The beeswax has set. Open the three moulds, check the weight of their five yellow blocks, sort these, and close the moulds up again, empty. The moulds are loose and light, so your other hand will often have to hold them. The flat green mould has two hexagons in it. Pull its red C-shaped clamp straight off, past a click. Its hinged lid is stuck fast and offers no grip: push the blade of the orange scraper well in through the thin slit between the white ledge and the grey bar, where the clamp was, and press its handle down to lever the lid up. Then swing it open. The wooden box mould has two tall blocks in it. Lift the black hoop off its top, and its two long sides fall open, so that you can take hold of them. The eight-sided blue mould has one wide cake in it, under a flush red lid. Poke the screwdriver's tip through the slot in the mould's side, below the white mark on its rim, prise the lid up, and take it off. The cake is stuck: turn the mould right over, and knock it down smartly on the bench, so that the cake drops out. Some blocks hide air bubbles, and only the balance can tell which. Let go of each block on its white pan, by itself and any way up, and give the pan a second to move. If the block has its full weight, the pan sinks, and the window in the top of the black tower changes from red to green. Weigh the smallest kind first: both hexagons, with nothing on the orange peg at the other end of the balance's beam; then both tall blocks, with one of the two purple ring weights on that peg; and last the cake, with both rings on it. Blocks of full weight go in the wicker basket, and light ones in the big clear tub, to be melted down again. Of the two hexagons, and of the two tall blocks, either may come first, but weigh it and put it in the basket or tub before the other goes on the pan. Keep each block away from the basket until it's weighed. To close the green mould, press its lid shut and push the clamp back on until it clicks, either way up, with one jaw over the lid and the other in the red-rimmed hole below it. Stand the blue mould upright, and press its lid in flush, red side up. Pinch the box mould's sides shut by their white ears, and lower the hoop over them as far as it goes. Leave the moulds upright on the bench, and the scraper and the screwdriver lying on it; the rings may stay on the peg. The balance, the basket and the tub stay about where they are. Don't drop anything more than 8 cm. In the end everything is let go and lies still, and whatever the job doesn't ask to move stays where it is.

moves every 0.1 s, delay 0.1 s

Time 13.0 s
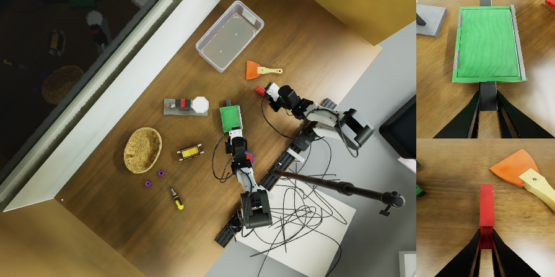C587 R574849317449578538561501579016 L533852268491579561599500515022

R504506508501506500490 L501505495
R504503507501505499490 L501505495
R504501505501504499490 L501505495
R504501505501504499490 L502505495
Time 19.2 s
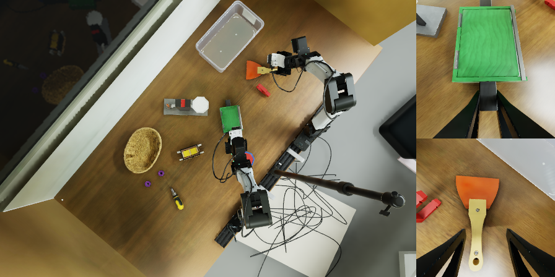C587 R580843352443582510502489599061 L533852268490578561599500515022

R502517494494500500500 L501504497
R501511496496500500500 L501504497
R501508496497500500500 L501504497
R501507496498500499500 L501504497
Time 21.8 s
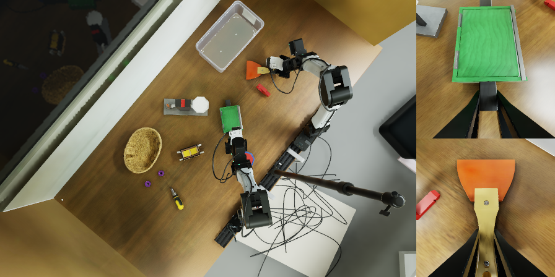C587 R581853349445583501502500600022 L533852268490578562599500515022

R495470510506499501479 L502509492496500499490
R495465514508500502479 L502509491496500499490
R495462514508500502479 L502509491496500499490
R495452510507499502490 L502509491496500499490
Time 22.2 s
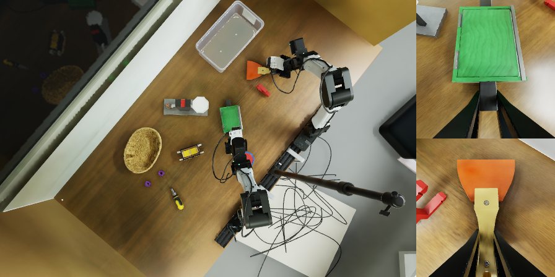C587 R581849348445584500502502600021 L533852268490578562599500515022

R495443508507499502490 L502509491496500499490
R494437508509498502490 L502509491495500499490
R493447510510498502490 L502509491496500499490
R494459495508496502490 L502509492496500499490
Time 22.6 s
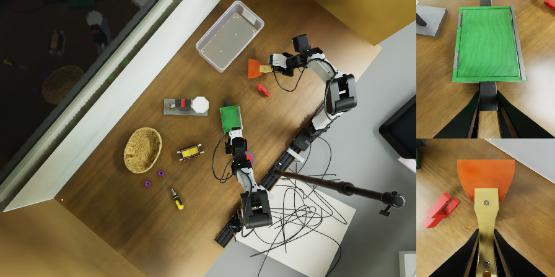C587 R581838347445584499502502600021 L533852268490578562599500515022

R496469479505495500490 L502509491496501499490
R497471467504493500490 L502509491495501499490
R498478471504494500490 L502509491496500499490
R500485469504494499490 L502509492496500499490
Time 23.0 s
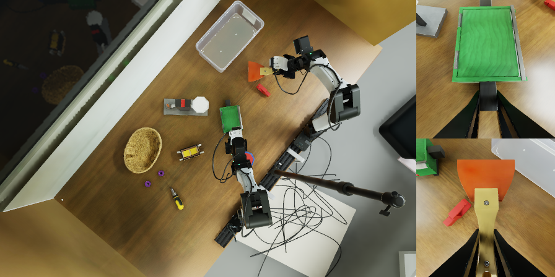C587 R580830340445584498498501600021 L533852268490578562599500515022

R502491464504494499490 L502509491496500499490
R504492458504494499490 L502509491496500499490
R503491468504495499490 L502509491496500499490
R503492468504495499490 L502509491496500499490
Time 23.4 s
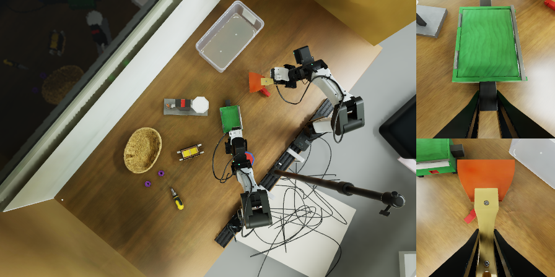C587 R581829328446584496493500600021 L533852268490578562599500515022

R504495465503495499490 L502509492496500499490
R505495458503495499490 L502509491495500499490
R504494469503497500490 L502509491495500499490
R504495469502497500490 L502509492496501499490
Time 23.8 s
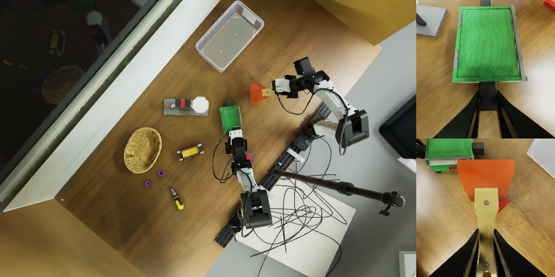C587 R583829317447585494488499599021 L533852268490578562599500515022

R504497466501497499490 L502509492496501499490
R505497459502496499490 L502509491496500499490
R503496470 L502509491496500499490
R503507475502499500490 L502509491496500499490
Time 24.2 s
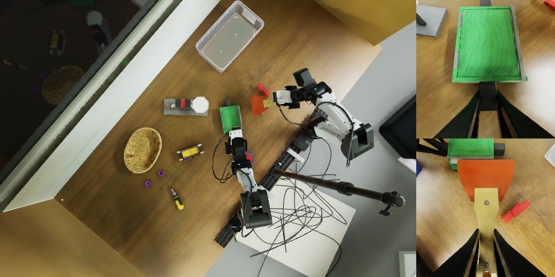C587 R584828303448585492482498598021 L533852268490578562599500515022

R502517476501499499490 L502509491496500499490
R502521476 L502509491496500499490
R497518486 L502509491496500499490
R493516495 L502509491496500499490
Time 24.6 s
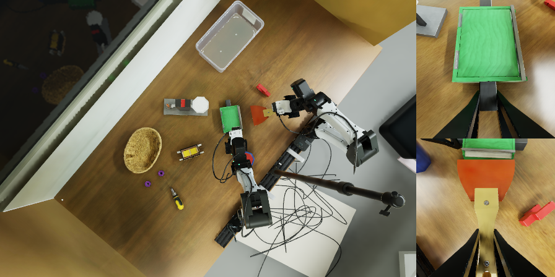C587 R585835295448585490478498598021 L533852268490578562599500515022

R492514499499504499490 L502509491496500499490
R493512500498504499490 L502509491496500499490
R495511500498504498490 L502509491496501499490
R496508500499503499490 L502509491496501499490
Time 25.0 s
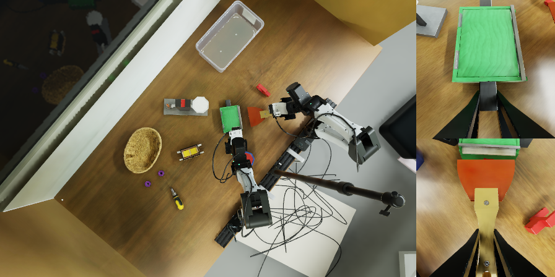C587 R582840294448585491480498598021 L533852268490578562599500515022

R496506500 L502509491496500499490
R496506501 L502509491496500499490
R495505501 L502509491496500499490
R496505501500502499490 L502509491496500499490
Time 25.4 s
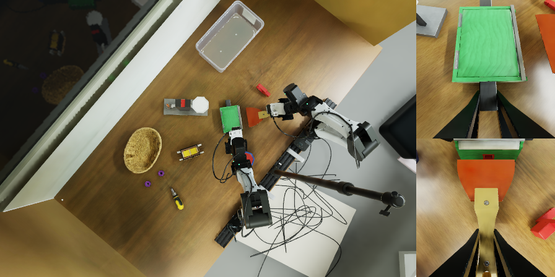C587 R581843293449585490481500598021 L533852268490578562599500515022

R498503501 L502509491496500499490
L502509491496500499490
R499499501 L502509491495500499490
R499498502 L502509491496500499490
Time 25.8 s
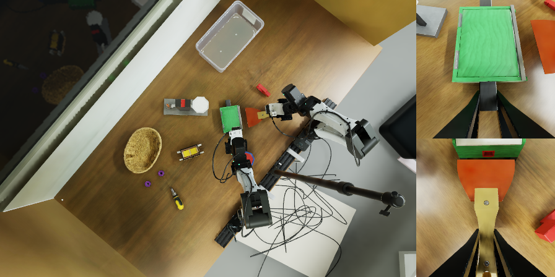C587 R580844293449586490482501598021 L533852268490578562599500515022

R499498502 L502509492496500499490
R499497502 L502509492496501499490
R498497502 L502509491496501499490
R498497501 L502509491496500499490
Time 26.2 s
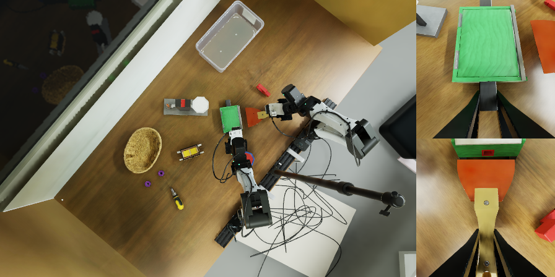C587 R580845293450586490483501598021 L533852268490578562599500515022

R499498501 L502509491496500499490
R499498501 L502509491496500499490
L502509491496500499490
L502509491496500499490
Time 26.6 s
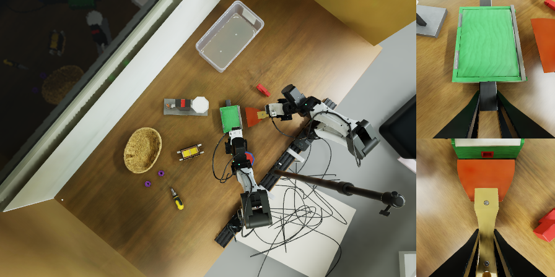C587 R580844293449586491483500599021 L533852268490578562599500515022

L502509491496500499490
R494498500 L502509491496500499490
R489498500 L502509491496500499490
R487498500 L502509491495501499490
R491498501 L502509491495501499490
R491496503 L502509492496500499490
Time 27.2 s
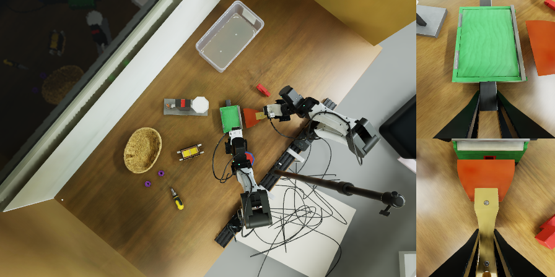C587 R578844292449586491481500598021 L533852268490578562599500515022

R489494505 L502509492496500499490
R487494505 L502509492496500499490
R486494504 L502509491496500499490
R487494504501501501490 L502509491496500499490
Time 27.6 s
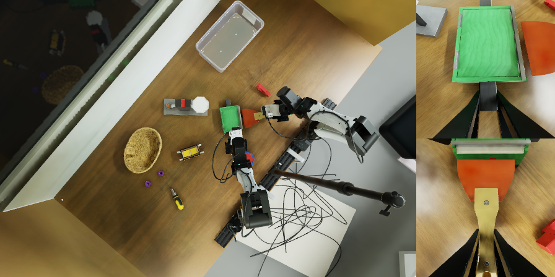C587 R576844292450586491482500598021 L533852268490578562599500515022

R490494505 L502509491496500499490
R493495505 L502509491496500499490
R494495505 L502509491496501499490
R495495504 L502509491495501499490
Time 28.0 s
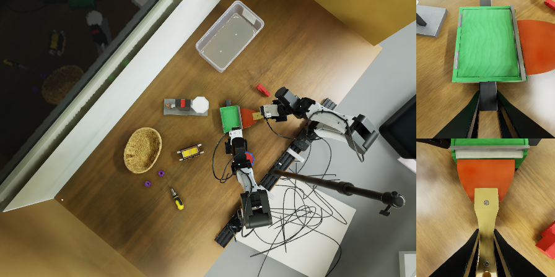C587 R574844292450586491482500598021 L533852268490578562599500515022

R495495504 L502509491496500499490
R495495504 L502509492496500499490
R496496503 L502509491496500499490
R498498502 L502509491496500499490
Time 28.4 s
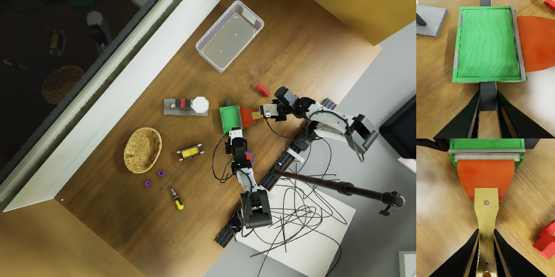C587 R573843293449586492483499599021 L533852268490578562599500515022

L502509492496500499490
L502509491496500499490
L502509491496500499490
L502509491496501499490
L502509491496501499490
R502502501499500499490 L502509491496500499490
R503505501498501498490 L502509491496500499490
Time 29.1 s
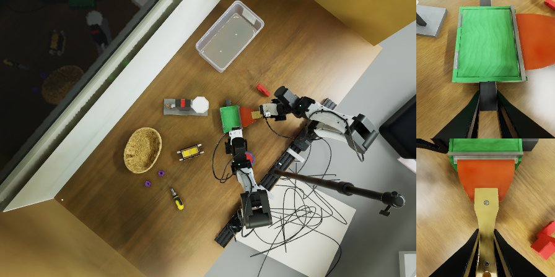C587 R573843293449586492483499599021 L533852268490578562599500515022

R499505501499500499490 L502509492496500499490
R493504500500499501490 L502509491495500499490
R489503499 L502509491496501499490
R486501497 L502509492496501499490
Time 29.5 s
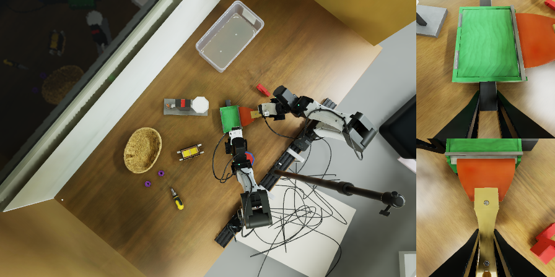C587 R571844294449585492482499598021 L533852268490578562599500516022

R484499496500500500490 L502509492496501499490
R483499497 L502509492496501499490
R492502500499503504490 L502509492496501499490
R502506503498505508490 L502509491496501499490
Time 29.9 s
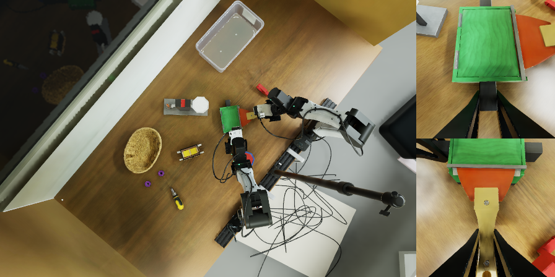C587 R566844292448585491481499598021 L533852268490578562599500516022

R507511500497503508490 L502509491496501499490
R508513498496502507490 L502509492496501499490
R508511498497502504490 L502508493496501499490
R508511498497502504490 L502508492496501499490
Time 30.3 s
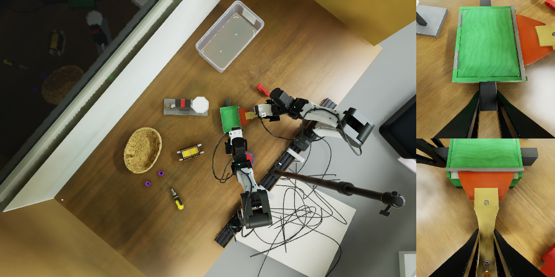C587 R565846292441580490482499598021 L533852268490578562599500516022

R508512498497502505490 L502509492496501499490
R507513498496502506490 L502509492496501499490
R507513497496501507490 L502509492496501499490
R504510496497500506490 L502509492496501499490
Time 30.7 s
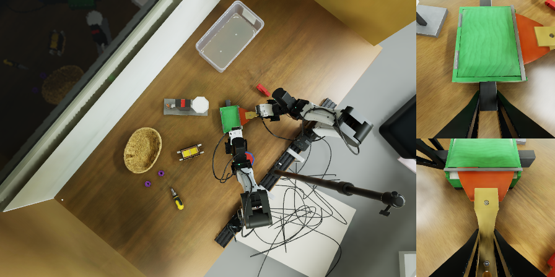C587 R565848293434575490483498599021 L533852268490578562599500516022

R502507495497499505490 L502509492496501499490
R500504495498499505490 L502509492496501499490
R501503494498499504490 L502509492496501499490
R502503494498499503490 L503509492496501499490
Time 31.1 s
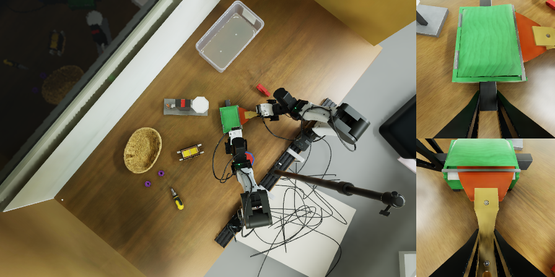C587 R564849293430570490483497599021 L533852268490578562599500516022

R502502494498499502490 L503509492496502499490
R503502494498499502490 L503509492496502499490
R503501494498499501490 L503509492496502499490
R503501494498499501490 L503509492496502499490
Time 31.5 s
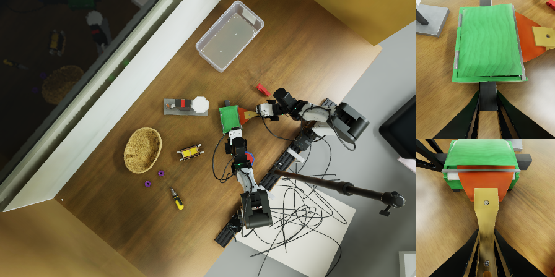C587 R564849293429570490483497599021 L533852268489578562599500517022

R503501495 L503509492496502499490
R503501495 L503509492496502499490
R502501496 L504509492496502499490
R502500498 L503509492496502499490
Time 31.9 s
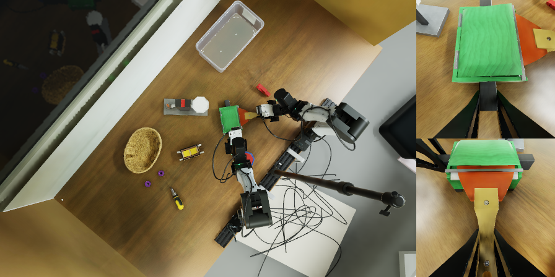C587 R564849292428569488483498598021 L533852268489578562599500517022

L503509492496502499490
L503509492496502499490
L503509492496502499490
L503509492496502499490
